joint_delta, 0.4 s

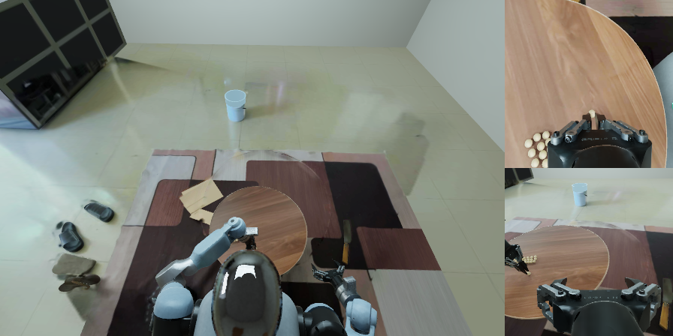R joints -111 78 72 135 18 -33 -39, 291 -331 248, 77 22 -60, 26 -97 -3, 104. L joints 30 -69 19 -88 30 41 72, 404 -11 41, 0 -34 -94, -100 0 0, 10. Camera -43 -9 1356, 62 3 -78, 6 -100 1

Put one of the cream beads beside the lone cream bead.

L512457490524538499505490
